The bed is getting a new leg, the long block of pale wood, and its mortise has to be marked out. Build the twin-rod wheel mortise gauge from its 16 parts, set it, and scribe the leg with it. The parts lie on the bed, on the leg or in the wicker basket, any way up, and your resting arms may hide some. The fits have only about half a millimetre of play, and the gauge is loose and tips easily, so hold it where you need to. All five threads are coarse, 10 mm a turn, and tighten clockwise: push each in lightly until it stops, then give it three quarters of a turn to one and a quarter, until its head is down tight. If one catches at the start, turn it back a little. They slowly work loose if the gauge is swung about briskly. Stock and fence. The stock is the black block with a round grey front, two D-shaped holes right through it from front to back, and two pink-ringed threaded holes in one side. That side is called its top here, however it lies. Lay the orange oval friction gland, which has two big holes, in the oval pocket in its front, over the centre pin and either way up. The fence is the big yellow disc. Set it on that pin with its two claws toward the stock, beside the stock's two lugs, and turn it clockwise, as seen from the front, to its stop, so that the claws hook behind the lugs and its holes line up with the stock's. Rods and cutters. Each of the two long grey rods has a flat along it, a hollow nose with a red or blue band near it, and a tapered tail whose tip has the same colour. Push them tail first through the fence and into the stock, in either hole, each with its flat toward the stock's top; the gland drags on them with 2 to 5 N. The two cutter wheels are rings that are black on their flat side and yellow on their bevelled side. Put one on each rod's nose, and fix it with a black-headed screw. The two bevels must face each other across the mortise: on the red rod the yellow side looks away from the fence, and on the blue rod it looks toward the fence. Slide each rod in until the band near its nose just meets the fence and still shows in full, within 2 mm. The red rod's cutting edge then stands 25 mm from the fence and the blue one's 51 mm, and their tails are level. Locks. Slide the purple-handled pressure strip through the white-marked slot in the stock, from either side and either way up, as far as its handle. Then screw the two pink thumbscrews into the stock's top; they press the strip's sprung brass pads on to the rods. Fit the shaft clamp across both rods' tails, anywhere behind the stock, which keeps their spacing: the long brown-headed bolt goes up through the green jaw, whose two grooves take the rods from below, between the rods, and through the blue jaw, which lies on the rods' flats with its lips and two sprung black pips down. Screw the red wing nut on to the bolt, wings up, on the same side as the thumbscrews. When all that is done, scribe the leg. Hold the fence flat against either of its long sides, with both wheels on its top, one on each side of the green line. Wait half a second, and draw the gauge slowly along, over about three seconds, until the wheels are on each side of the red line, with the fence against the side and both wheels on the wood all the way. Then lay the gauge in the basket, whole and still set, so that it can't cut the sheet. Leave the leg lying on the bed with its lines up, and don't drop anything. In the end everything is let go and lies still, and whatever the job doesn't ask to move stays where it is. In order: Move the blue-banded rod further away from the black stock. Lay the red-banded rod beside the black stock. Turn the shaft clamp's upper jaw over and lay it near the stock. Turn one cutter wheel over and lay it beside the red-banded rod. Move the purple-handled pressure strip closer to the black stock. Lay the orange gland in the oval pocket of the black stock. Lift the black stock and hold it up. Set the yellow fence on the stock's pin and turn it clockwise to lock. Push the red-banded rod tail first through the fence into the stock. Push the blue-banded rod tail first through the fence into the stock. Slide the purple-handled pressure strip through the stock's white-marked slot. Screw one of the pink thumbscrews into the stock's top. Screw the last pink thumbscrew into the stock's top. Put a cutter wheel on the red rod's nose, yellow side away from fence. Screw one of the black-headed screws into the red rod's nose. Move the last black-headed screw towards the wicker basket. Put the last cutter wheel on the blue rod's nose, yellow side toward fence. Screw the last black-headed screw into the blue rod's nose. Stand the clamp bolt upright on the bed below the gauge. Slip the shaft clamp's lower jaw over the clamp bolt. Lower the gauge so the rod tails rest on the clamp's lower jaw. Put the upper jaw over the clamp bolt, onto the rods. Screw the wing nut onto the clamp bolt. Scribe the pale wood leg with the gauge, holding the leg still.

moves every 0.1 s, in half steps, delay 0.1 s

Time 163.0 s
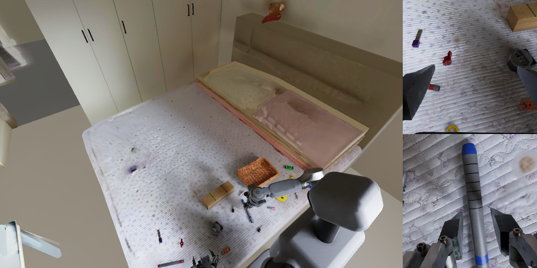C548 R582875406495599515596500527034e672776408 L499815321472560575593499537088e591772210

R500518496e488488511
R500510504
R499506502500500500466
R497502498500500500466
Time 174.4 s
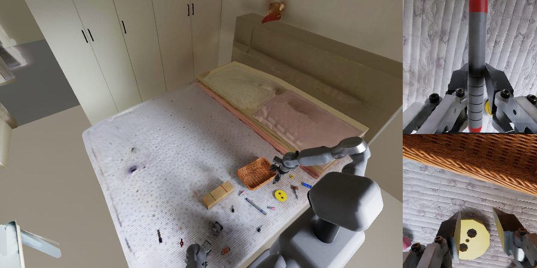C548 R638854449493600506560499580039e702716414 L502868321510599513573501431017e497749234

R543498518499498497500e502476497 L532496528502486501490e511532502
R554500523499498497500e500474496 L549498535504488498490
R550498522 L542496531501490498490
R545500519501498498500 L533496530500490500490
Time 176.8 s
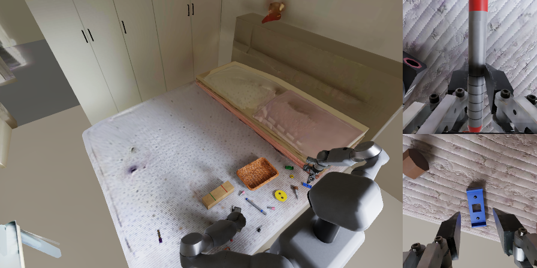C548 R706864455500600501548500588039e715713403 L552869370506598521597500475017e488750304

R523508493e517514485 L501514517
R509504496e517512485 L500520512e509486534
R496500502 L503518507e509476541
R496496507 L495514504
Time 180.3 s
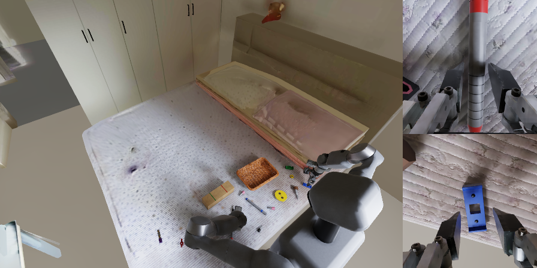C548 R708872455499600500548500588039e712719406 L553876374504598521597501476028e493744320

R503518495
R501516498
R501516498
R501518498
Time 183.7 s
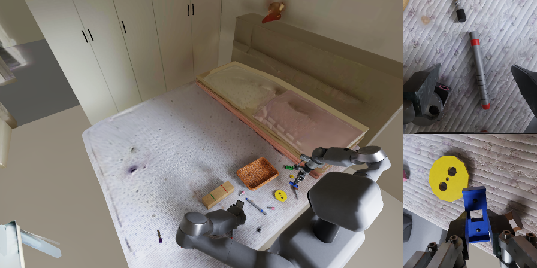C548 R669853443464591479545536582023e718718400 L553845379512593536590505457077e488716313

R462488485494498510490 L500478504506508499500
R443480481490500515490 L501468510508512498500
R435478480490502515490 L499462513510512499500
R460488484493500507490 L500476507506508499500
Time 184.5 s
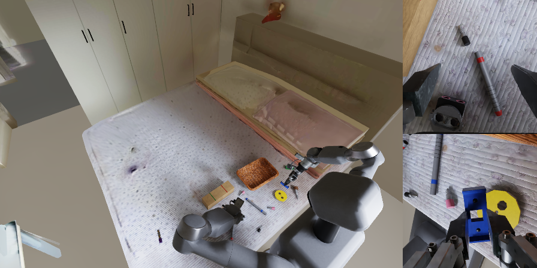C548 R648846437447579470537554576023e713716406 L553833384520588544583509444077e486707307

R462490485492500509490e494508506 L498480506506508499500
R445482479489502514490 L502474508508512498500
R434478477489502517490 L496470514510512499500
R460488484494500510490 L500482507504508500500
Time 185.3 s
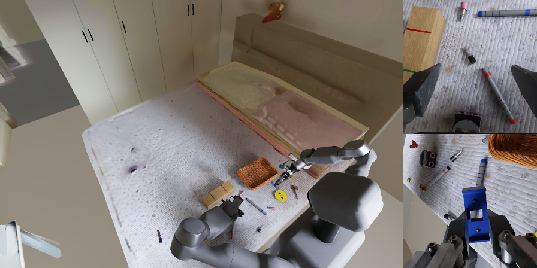C548 R627838431432563463527569567023e706718411 L553823388528582550573516434077e486702300

R461490483492500509490 L498482511506508499500
R445480479489502514490 L501478513508512498500
R432478476489500517490e483518513 L495474518512512500500
R460490482494500510490e491514506 L495488508504506500500
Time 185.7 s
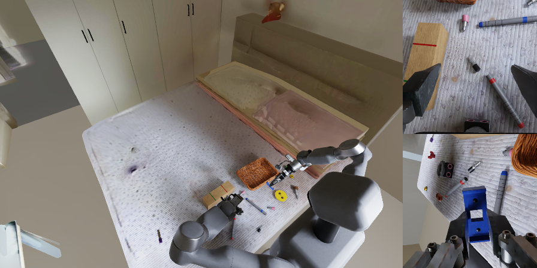C548 R617834428426554460521575563023e703719414 L553818391533578553568520429077e485701297

R457488482494500510490 L496488507506508499500
R443480481490500515490 L497480512508512498500
R432476473489500517490 L493478515510512499500
R461490483492500509490 L495486511506506502500
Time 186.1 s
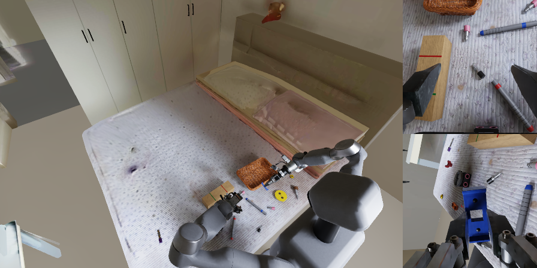C548 R606830425420544458514580558023e699722416 L553814393538575555562523425077e485700295

R461488480492500509490 L495490508504506500500
R445482482490502515490e483524508 L498484511508512498500
R432478476489500517490e476530511 L495480516510512499500e495508485
R459490483494500510490 L494490510504506500500
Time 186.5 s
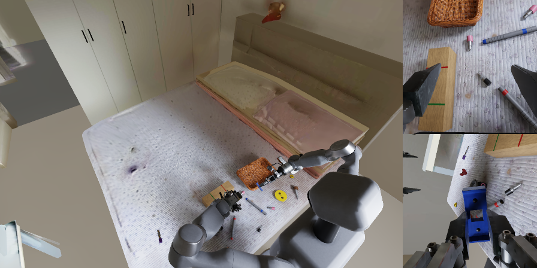C548 R596826422416534457507585553023e695725418 L553810396542571556557528423077e485700294

R459488483494500510490 L498488511506508499500
R443480481490502515490 L499484513508512498500
R433478474488500519490 L495484518510512499500
R460490482494500510490 L497490512507508500500
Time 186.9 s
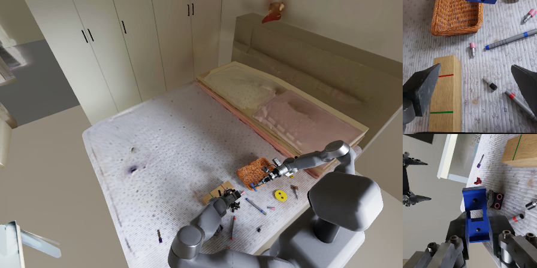C548 R585822419413523456499588547023e691729420 L553807398547568557551532420077e484701292

R460492484494500510490 L499494509506508499500
R445480482490502515490 L500494512508512498500
R433478474489500517490e473540505 L497492517510512499500
R460488482494498510490e488530500 L498496511504506500500
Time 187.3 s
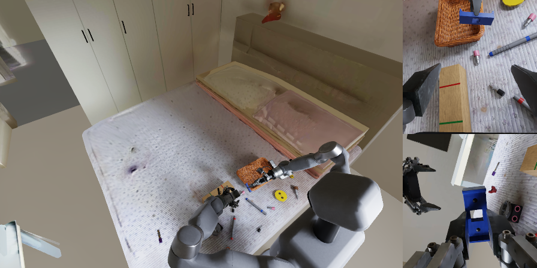C548 R575818416411512456491590542023e685734422 L553805400552564557545536419077e484702292

R464490486492500509490 L502500508503504499500
R461488487492502509490 L505502508503506499500
R460488482494500510490 L502504508503506499500
R468490487495500508490 L504502509
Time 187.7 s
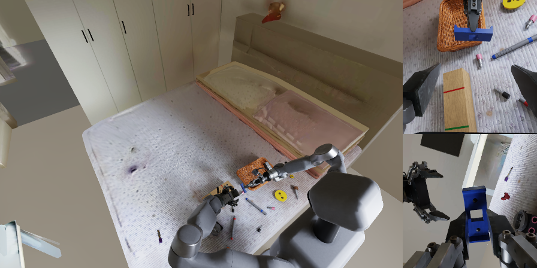C548 R567815414410504456486591538023e682738422 L553805402554562557543538418077e484702293

R473494490496500507490 L503502507502502501500
R479494492497500505490e495520497 L504500505502504501500e497510501
R484496492497500505490e500520496 L502500504
R490498496 L503502507
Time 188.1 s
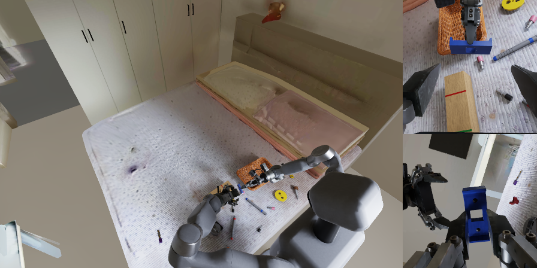C548 R561813412410498456480591535023e679742423 L554805403555561557540540418077e484704295

R497502498 L505506508
L506508509
L508508510
L507506511
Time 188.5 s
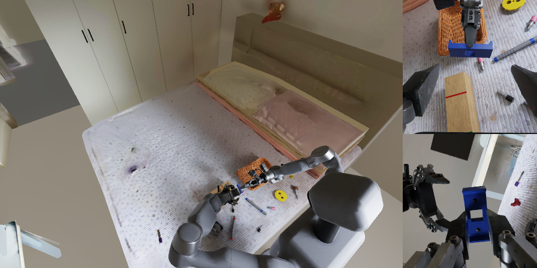C548 R561813412410497457480591535023e679743422 L555806404555561557540540418077e484705296

L505504508
hold
hold
hold
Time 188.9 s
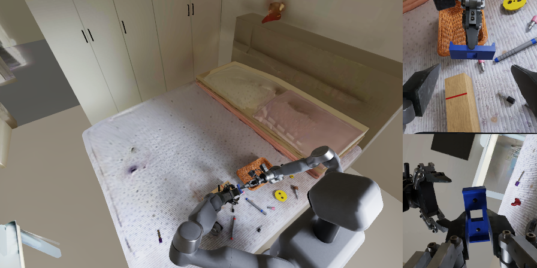C548 R561813412410496457480592535023e679743422 L555807405555561557540540418077e484705298

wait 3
L510510511
L519520522502502501500
L516516515
L510514514
L511514516
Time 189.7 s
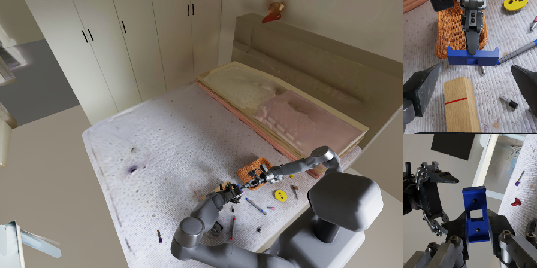C548 R561813412410496457480592535023e679743422 L558809409556561556539541417077e485707303

L515514514
L510512511
L506510509
L505508508
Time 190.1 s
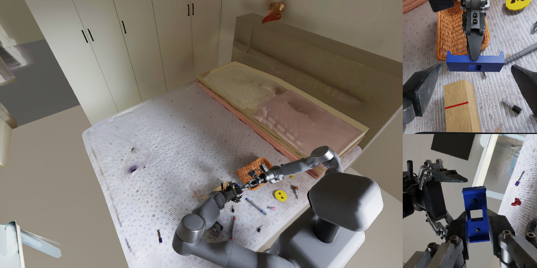C548 R561813412410496457480592535023e679743422 L560812411556561556539541417077e486709307

L505508508
L507508507
L507508507
L506506506e499514502
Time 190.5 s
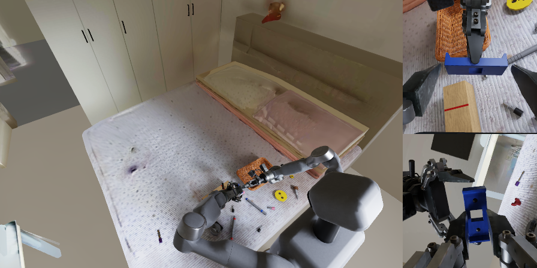C548 R561813412410496457480592535023e679743422 L562814413556561556539541417077e487710309

L501502503499500502465e498510496
L498500499499500502465
L498498499502500501474
L499500497502500501481
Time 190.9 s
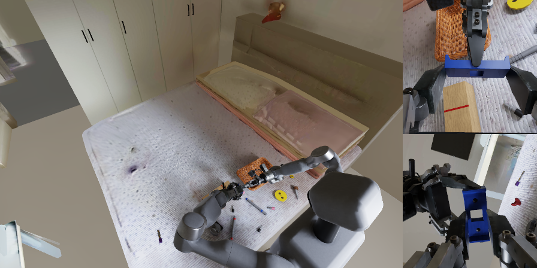C548 R561813412410496457480592535023e679743422 L562814414555562556539541417062e486712309

L499500497500500500481
L501500498500502500481
hold
hold
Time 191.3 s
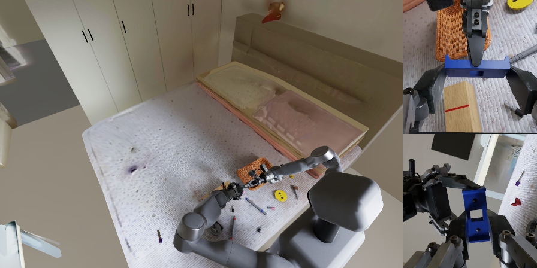C548 R561813412410496456479592535023e679743422 L562814413555561557539541418062e486712309

hold
hold
R500500500500500500514
R500500500500500500512
R500500500500500500509
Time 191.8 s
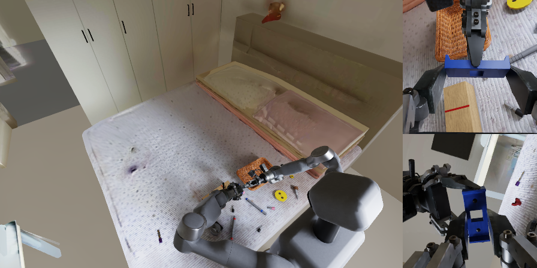C548 R561813412410496456479592535028e679743422 L562814413555561556538541417062e486712309

hold
hold
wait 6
R521500508
R539502517
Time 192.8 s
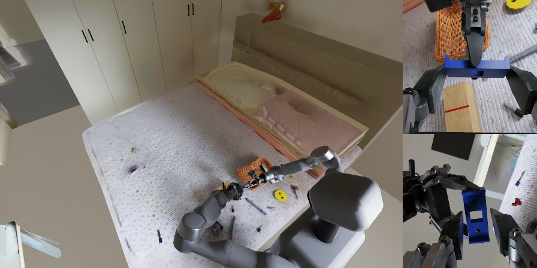C548 R561813412410496456479592534033e679743422 L562814413555561556538541417062e486712309

R548506525
R546506524
R530504516e525504490 L468500506501500510490
R516504508e521508490 L439500511502500520490
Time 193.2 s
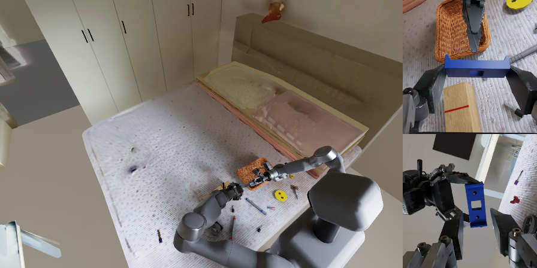C548 R569813416410496456479592535033e682743421 L562814413555562556538542417062e486711309

R506498506 L428498513502498523490
R502498504 L427504506503500525490
L426510498501502529490
L437510495500500526490e496492483
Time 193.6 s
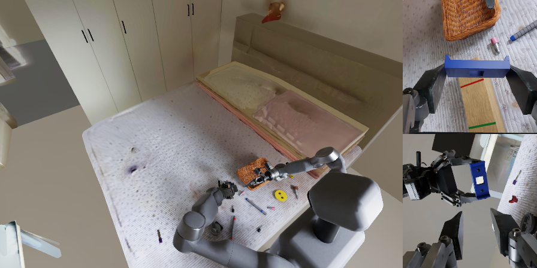C548 R571814417410496457480592535033e684744420 L548815415543570557530549418062e487706307

L437512491500502526490e495498482
L439516488500504526490
L448512488499502523490
Re511506493 L447518483497502524490
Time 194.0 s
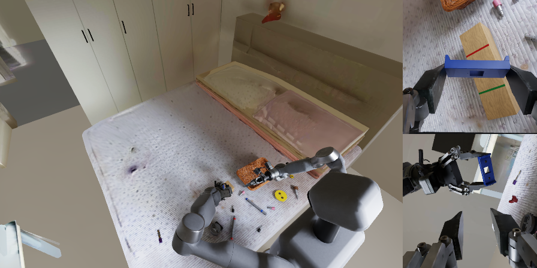C548 R571813417410496457480592535033e684743420 L536818414531576557519553418062e486704305

Re511508493 L443522478496504528490
L453520480498502522490e498498492
L456522477498504522490e496502491
L448528470495504527490
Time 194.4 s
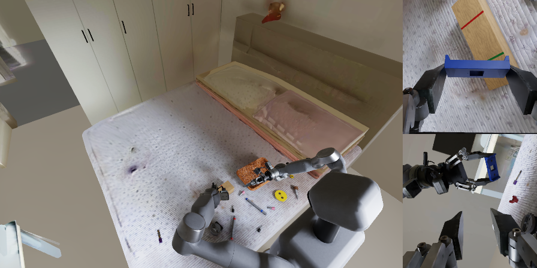C548 R571813417410496457479592534033e686744420 L523822410516582555507555417062e487701305

L458524473495504523490
L462526471495504523490
L454532464495504527490
L465530466493504522490e501504503
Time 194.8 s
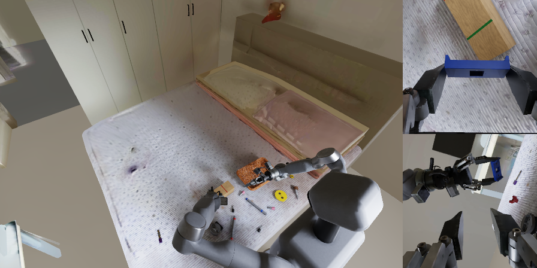C548 R571813417410496456479592535033e686745419 L513827404502585552495552415062e488700305

L466530464493504522490e498508503
Re511508493 L461536461491504525490
Re511508493 L467536458491506522490
L471536456492506521490
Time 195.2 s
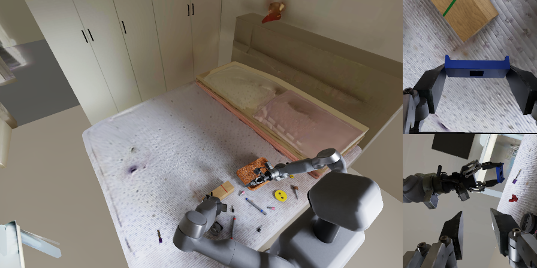C548 R571813416410496456480592535033e686745419 L505833397488587548484546413062e488701307

L466540453489504524490
L471542453489504521490
L474542451489506521490e505518522
L470544446488504523490
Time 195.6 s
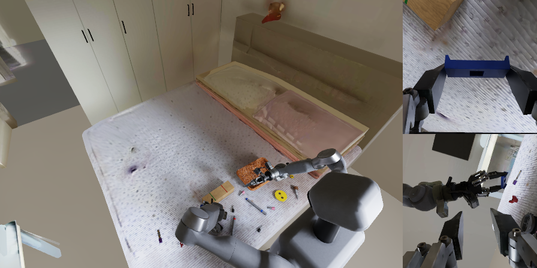C548 R571813417410496457479592535033e687746419 L497841389474586544474537411062e490702312

L479548444487504520490
L479546444487504520490
L478546441487504520490
L480548442487504520490
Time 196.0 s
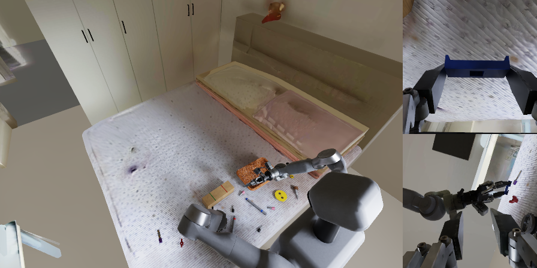C548 R571813417410496456479592535033e687746419 L491849378462584538467526409062e492706319

Re509506494 L489532462490504512490
Re509508494 L489530462491502514490
L482536453491502518490
L471538444488508526490e650522652
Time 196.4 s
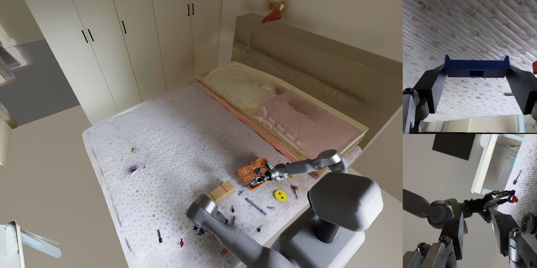C548 R571813417410496457479592535033e688747418 L490857369455584532465517408062e501709332

L472524459490506520490e577526570
L482528460489504507490
L491518480493502503490
L499510487
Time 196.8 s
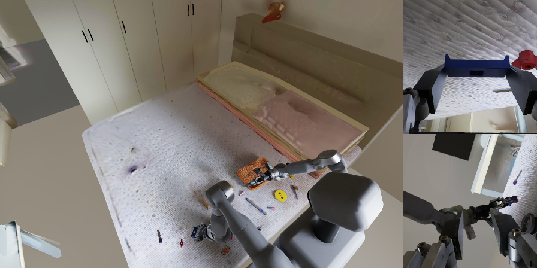C548 R571813417410496457479592535033e688747418 L487863361449581528461507408062e517712349

hold
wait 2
L493512522500502504490
L486522541498502506490
L487526554500500507490
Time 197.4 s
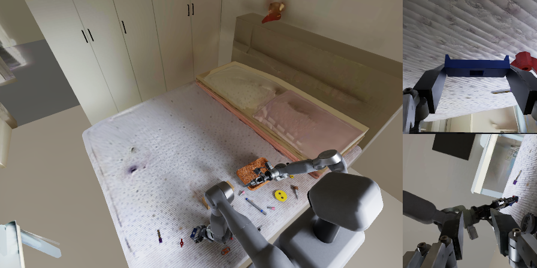C548 R571813417410496456479592535033e688747418 L485865362447581526460504408062e517715349

L489526555500500507490
L495516537
L495514530500500504490
L493516526
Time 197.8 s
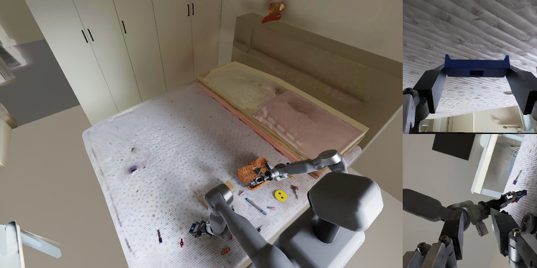C548 R571813417410496456479592535033e688747418 L483869371444579526460501408062e517720350

L497516531501500503490
L495512523501500503490
L500514512
L502516504
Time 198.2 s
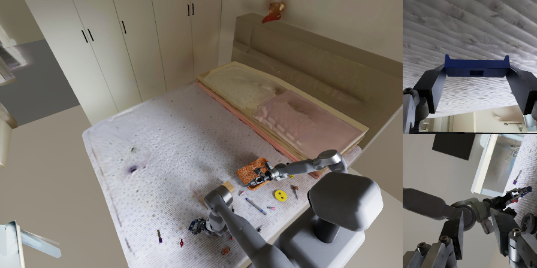C548 R571813417410496456479592535033e688747418 L481872375442577525460500408062e517724350

L504516500
L502514501
L502508501
L502508501
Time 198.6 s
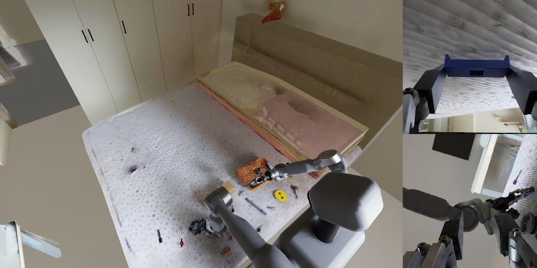C548 R571813417410496456479592535033e688747418 L481874375442577525460500408062e517727350

L502510501
L502512501
L502508501
L503504499
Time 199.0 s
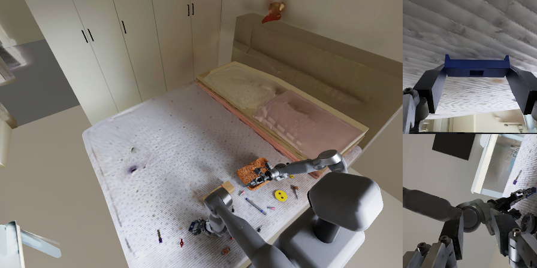C548 R571813417410496456479592535033e688747418 L481876375442577526460500408062e517729350

hold
hold
L503502499500502500514
L503502499500502500512
